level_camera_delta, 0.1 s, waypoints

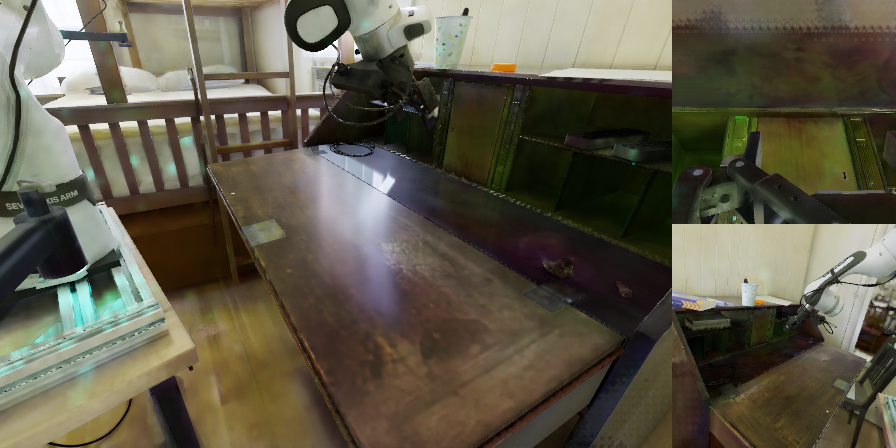R 169 136 713, 48 83 29, -50 -1 87, 88. Camera 288, 0 47 88, 100 0 0

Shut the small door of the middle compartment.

done
